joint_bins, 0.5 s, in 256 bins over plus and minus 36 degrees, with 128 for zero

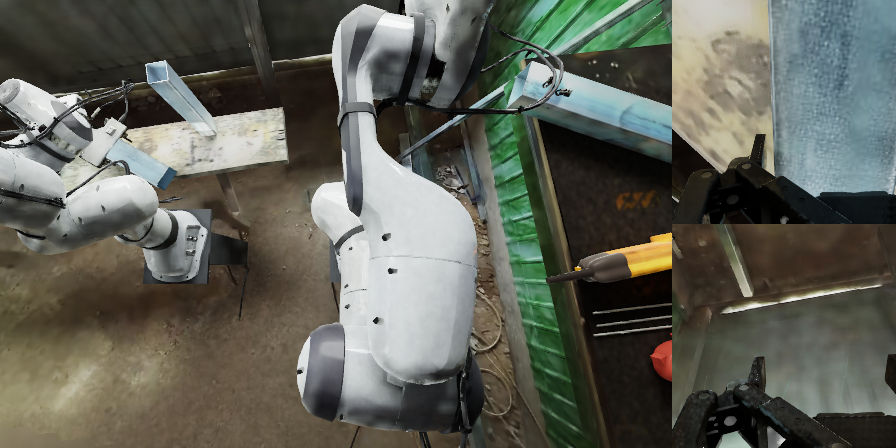R joints -6 -63 -6 -160 -1 126 -10, 347 -352 407, 49 0 -87, 3 100 2, 88. L joints 21 5 13 -167 -10 172 -18, 267 488 22, 0 0 -100, -86 51 0, 87. Camera -113 -212 948, 14 0 -99, -1 -100 0

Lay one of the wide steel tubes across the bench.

128 128 128 128 128 128 128 254 128 128 128 128 128 128 128 108
